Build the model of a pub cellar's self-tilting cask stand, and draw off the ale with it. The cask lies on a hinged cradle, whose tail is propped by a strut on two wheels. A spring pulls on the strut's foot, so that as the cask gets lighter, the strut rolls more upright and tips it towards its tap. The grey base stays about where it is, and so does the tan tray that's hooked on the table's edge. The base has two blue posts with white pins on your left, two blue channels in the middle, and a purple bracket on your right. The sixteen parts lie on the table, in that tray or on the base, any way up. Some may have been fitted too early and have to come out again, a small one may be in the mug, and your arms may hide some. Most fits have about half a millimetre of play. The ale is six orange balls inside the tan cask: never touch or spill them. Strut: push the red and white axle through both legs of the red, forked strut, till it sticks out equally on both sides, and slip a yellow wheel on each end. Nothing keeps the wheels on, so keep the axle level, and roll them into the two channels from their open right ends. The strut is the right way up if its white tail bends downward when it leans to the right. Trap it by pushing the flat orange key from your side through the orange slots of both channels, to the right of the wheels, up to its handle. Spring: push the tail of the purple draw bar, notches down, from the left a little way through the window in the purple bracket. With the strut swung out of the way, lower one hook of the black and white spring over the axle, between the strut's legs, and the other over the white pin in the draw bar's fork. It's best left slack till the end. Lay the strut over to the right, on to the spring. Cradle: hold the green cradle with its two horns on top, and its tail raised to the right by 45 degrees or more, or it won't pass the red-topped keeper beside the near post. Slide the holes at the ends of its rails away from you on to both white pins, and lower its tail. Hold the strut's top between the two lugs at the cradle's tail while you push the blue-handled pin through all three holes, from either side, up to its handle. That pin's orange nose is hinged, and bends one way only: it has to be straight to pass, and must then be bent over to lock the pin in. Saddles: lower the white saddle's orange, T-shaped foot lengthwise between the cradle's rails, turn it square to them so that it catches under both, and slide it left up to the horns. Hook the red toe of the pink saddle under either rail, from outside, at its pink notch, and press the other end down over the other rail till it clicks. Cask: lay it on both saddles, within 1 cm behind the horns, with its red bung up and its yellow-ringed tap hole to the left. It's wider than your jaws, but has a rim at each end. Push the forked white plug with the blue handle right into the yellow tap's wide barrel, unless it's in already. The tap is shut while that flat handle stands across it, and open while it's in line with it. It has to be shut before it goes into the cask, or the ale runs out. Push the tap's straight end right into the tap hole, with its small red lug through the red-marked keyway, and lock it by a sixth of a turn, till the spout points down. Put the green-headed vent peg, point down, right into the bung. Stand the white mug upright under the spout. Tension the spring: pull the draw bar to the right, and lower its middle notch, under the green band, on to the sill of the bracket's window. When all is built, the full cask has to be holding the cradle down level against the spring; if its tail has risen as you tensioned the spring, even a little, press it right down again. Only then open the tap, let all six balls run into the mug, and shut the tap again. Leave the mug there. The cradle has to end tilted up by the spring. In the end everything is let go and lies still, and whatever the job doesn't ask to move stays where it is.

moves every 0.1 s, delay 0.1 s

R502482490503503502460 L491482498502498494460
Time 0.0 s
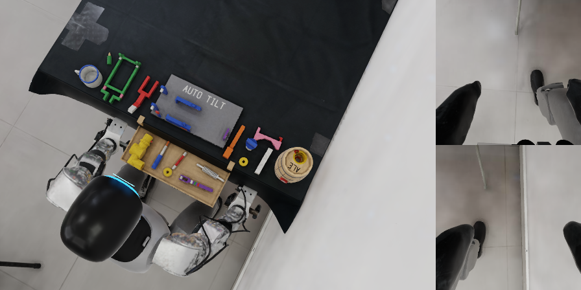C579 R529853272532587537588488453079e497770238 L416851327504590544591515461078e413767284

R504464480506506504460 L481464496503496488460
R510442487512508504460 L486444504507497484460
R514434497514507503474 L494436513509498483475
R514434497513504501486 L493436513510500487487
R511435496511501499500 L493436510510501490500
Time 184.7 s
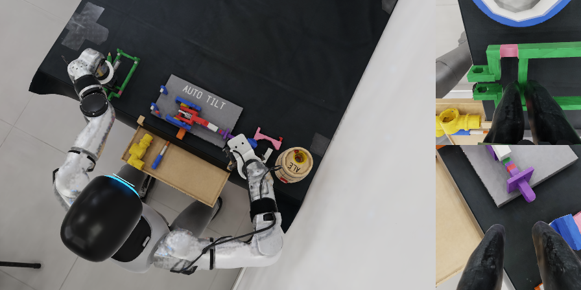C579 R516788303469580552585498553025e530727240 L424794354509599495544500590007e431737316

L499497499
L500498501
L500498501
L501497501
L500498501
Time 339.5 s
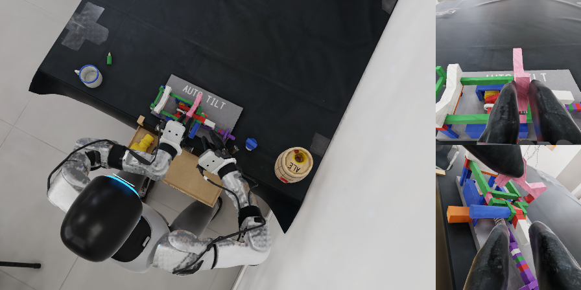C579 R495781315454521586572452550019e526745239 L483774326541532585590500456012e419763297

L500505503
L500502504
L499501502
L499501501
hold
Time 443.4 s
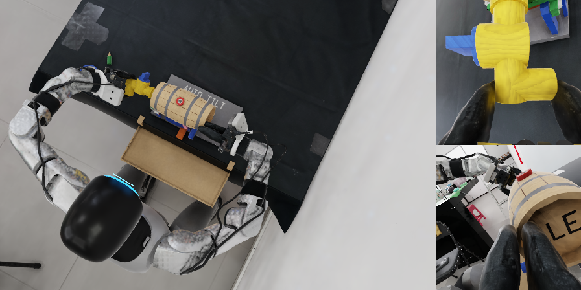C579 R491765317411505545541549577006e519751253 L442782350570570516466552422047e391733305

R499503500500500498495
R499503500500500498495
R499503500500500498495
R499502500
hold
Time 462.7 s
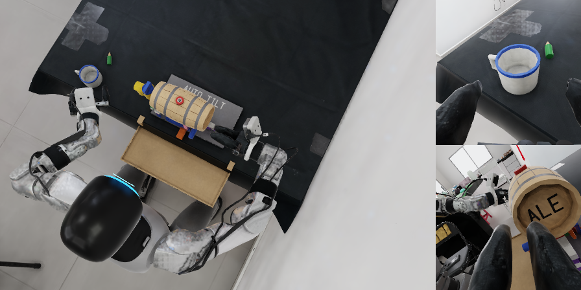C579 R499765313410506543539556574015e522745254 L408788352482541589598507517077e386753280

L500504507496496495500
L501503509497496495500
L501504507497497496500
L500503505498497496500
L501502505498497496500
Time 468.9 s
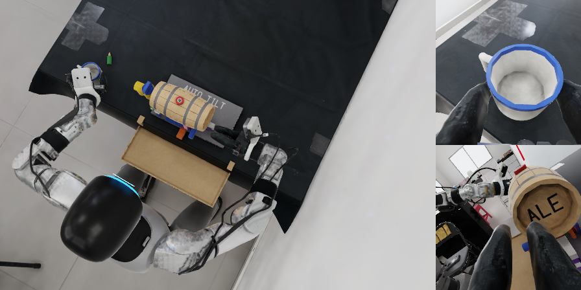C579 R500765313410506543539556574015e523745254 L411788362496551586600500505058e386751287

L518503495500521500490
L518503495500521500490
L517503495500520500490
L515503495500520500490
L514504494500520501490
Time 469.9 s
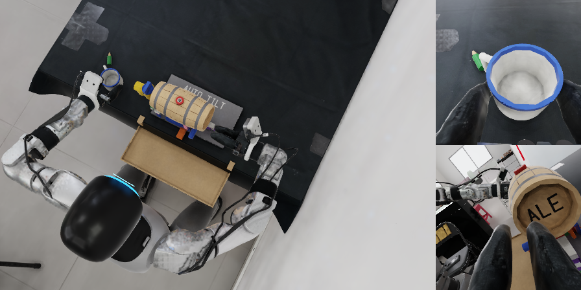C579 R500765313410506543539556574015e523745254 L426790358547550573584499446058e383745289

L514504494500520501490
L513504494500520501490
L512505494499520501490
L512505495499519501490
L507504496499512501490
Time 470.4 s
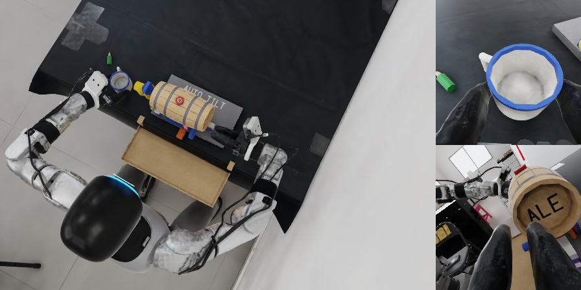C579 R500765313410506543539556574015e523745254 L433790356567550555564499423058e386745292

L505505496499511501490
L507505495499511500490
L507504497500511500490
L505504497499508500490
L504504497499506500490
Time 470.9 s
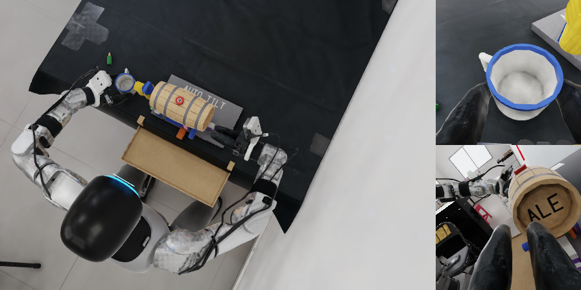C579 R500765313410506543539556574015e523745254 L436791354575550544551500414058e388746295

L505503497499506500490
L506502497499507500490
L505502498499508500490
L504503498499506499490
L502503498499503500490
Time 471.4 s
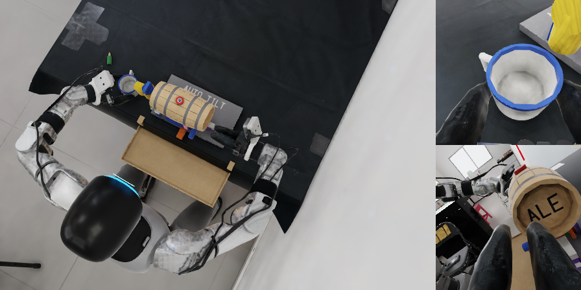C579 R500765313410506543539556574015e523745254 L438791353579550535541500409058e390747297

L501502499
hold
hold
hold
hold
hold
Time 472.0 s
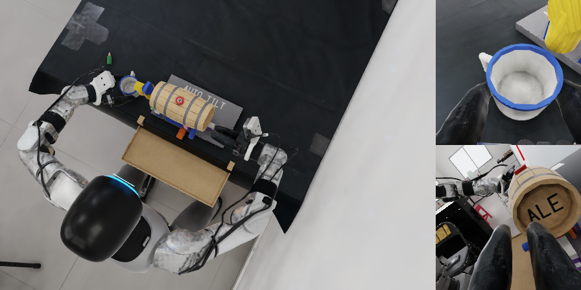C579 R500765313410506543539556574015e523745254 L438792353579550534540499408058e391747298

hold
hold
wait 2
L507504497
L514507493
L520508490
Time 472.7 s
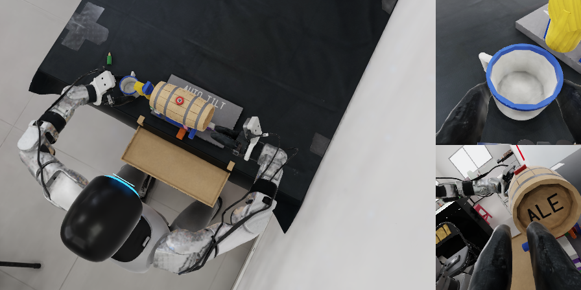C579 R500765313410506543539556574015e523745254 L439793353579551535541499409058e391747298

L519507489
L514506491
L512505492
L511504493
L510503493
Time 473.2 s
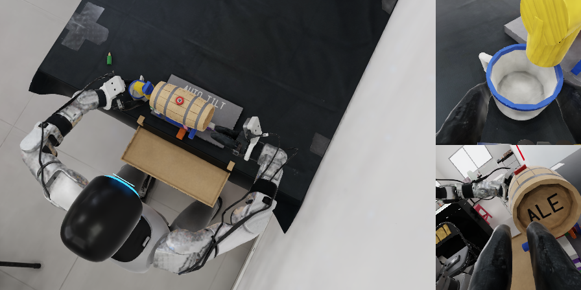C579 R500765313410506543539556574015e523745254 L446794350579551535541499409058e392749297

L508502494
L507502495
L506502495
L505504495
L505504496
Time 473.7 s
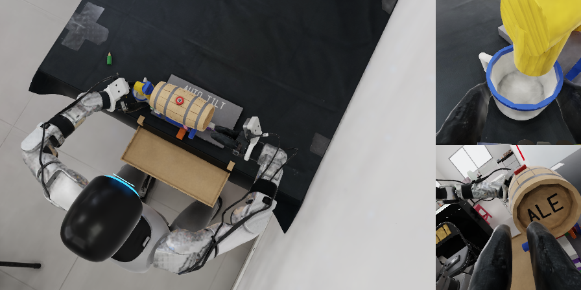C579 R500765313410506543539556574015e523745254 L448795349579551535541499409058e392749297

L505506496
L503504497
L503502498
L502501499
L502501499
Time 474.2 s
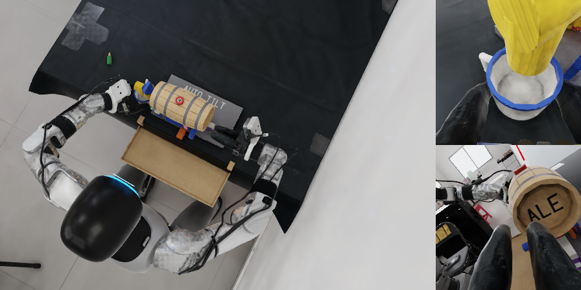C579 R500765313410506543539556574015e523745254 L448796348579551535541498409058e392750297

L502501499
L502501498
L502501498
hold
hold
L501500499500501499514
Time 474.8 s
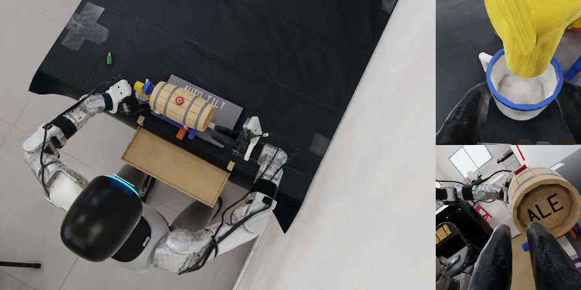C579 R500765313410506543539556574015e523745254 L449796348579550535541499409058e393750297

L500500499500500499510
L499500500500500500508
hold
hold
hold
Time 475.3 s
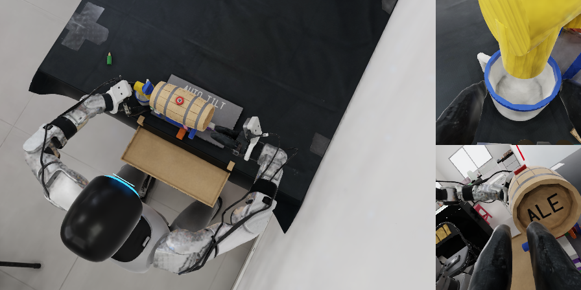C579 R500765313410506543539556574015e523745254 L449796348580550534540498408067e392750296

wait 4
L490494495
L479487491
L474481488500496499500
L479478488500493498500
L483481492499488498466
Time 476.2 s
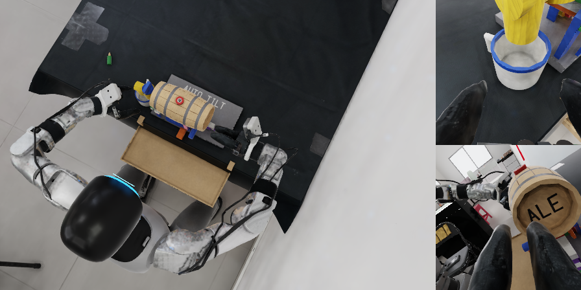C579 R500765313410506543539556574015e523745254 L439793343576553536543499410067e385745293

L485483498499485499466
L485488503498482499478
L484490505497481500500
L485492508497480500500
L485494510497480501500
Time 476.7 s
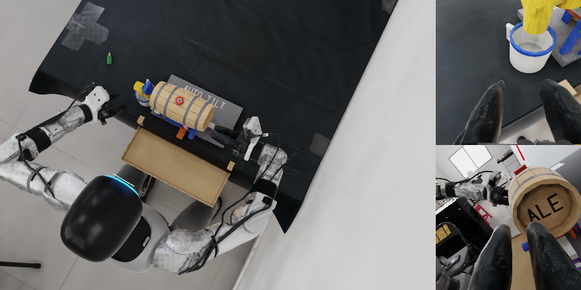C579 R500765313410506543539556574015e523745254 L432789343565556552564497424033e380738288

L485496512496480501500
L484498512496480502500
L485500513496480502500
L485501514496481502500
L486502516496480502500
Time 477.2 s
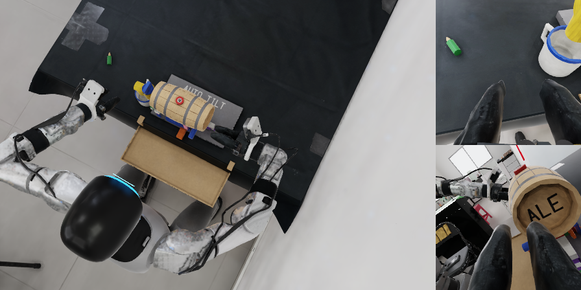C579 R500765313410506543539556574015e523745254 L426788348546561565583496445033e379737288

L486503517496480502500
L487505518495480502500
L486507520495480502500
L487509521494480502500
L487511521494480503500
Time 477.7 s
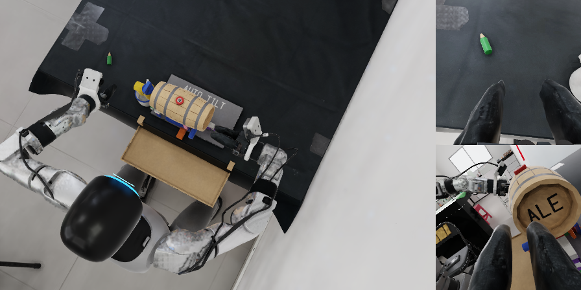C579 R500765313410506543539556574015e523745254 L422788357525565572595496470033e383740292

L488512523494480503500
L490513522494482503500
L491512515495486503500
L493512512496490503500
L496510511497493502500
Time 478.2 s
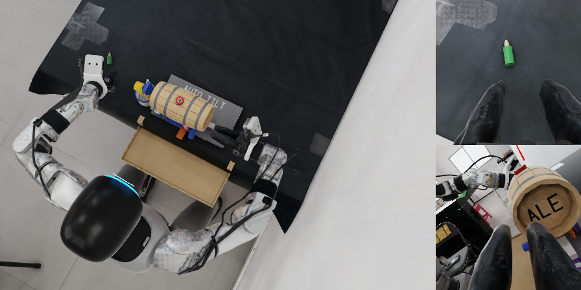C579 R500765313410506543539556574015e523745254 L419791366507569572600498493033e390745298

L498508511498494501500
L497507509498495501500
L498505507499496502500
L499504507499497502500
L500503506
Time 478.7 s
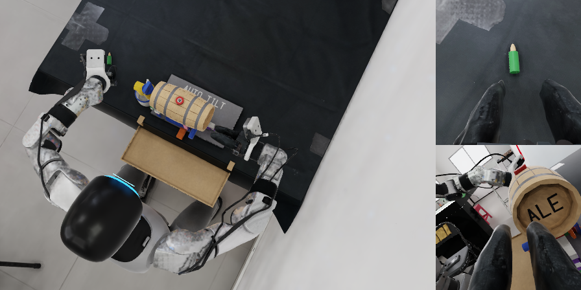C579 R500765313410506543539556574015e523745254 L419793370502571570600498500033e394747301

L500503506500498501500
L500503505500498501500
L501503505500498500500
L501501504
L501501502
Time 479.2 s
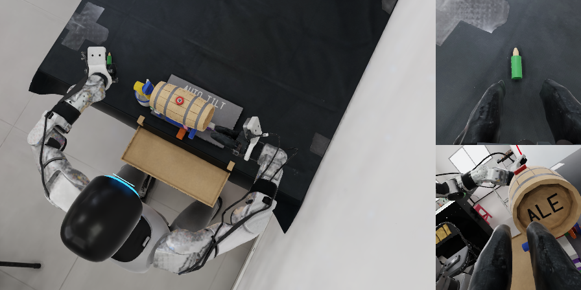C579 R500765313410506543539556574015e523745254 L419795372499572570600499503033e397748303

L502500501
L503500501
L502500501
L502500501
hold
hold
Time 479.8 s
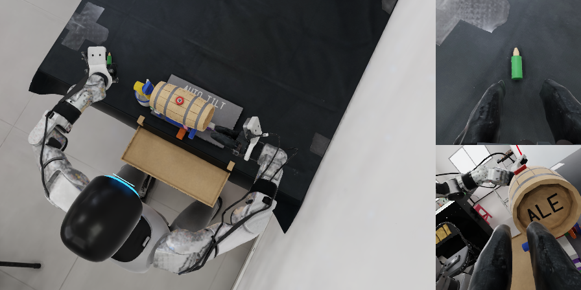C579 R500765313410506543539556574015e523745254 L419795372499572570600499503033e398748303

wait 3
L500505505
L499510508
L497513509500499501500
L495512507
L496509506
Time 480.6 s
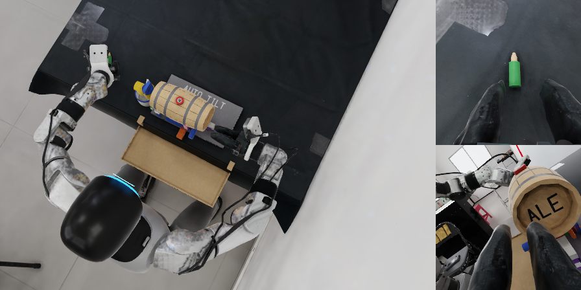C579 R500765313410506543539556574015e523745254 L420798375499571570600498503033e400749305

L496506503
L497505502
L499505502
L499505503
L499505504500500502500
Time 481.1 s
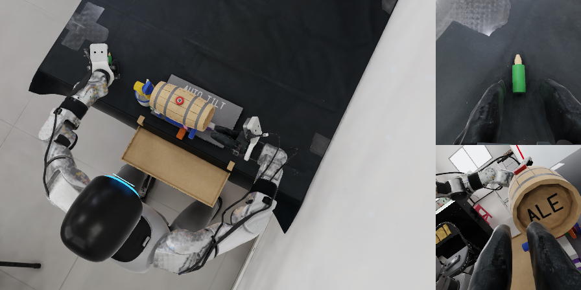C579 R500765313410506543539556574015e523745254 L419800377498571570600499503033e403749306

L498505504
L499505502
L498503501499500501468
L499502500499500500468
L500501499500500500482
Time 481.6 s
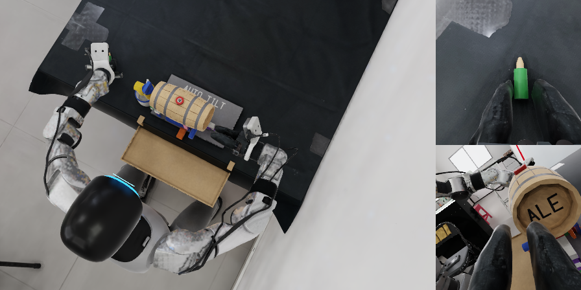C579 R500765313410506543539556574015e523745254 L418801378497571570600500504011e405749307

L500501499500501500491
L500501499500501501491
L499501499499500501491
hold
hold
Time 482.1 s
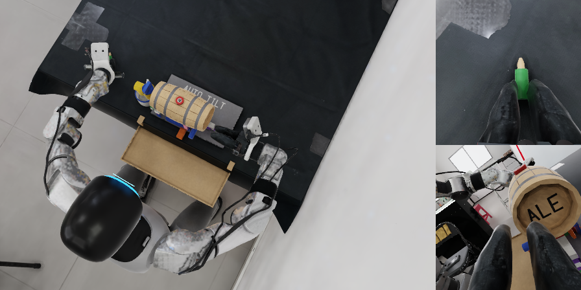C579 R500765313410506543539556574015e523745254 L419801378498571570600500503011e405749307

hold
hold
L500495499
L500490499
L501478500
L501468502
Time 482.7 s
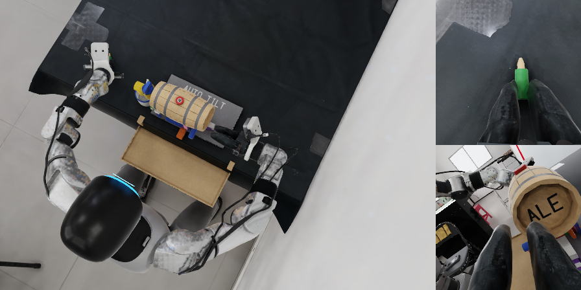C579 R500765313410506543539556574015e523745254 L418799378496572569600502503011e404748307

L502475502
L503487501
L502496501
L500497502
L500497502
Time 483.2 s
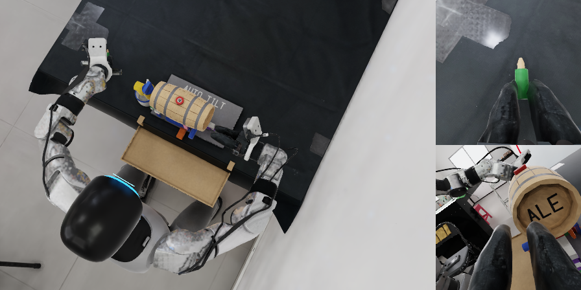C579 R500765313410506543539556574015e523745254 L419793378497572569600502503011e401746307

L500497502
L500497502
L500498501
hold
hold
hold
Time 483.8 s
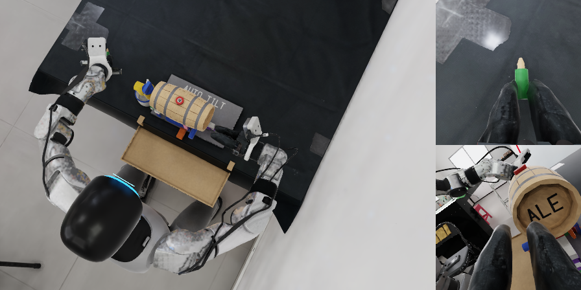C579 R500765313410506543539556574015e523745254 L419793378497571570600501503011e400746306

hold
L501487503508504499491
L504475505515509499491
L510464506520512498491
L515461507521514498491
L516461505522514498491
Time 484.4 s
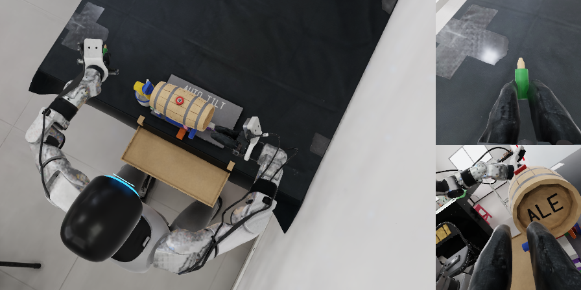C579 R500765313410506543539556574015e523745254 L420784379506558581600500493011e395745303

L516462504522514499491
L517462502522514499491
L516463501521514500491
L516464499521515500491
L516465498521515501491
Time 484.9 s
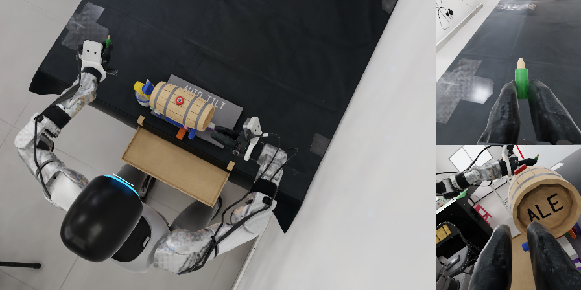C579 R500765313410506543539556574015e523745254 L426770379524532592596504473011e390744300

L516466496521515501491
L516467494521515501491
L516468492520515502491
L516469491520515502491
L516471490520515503491
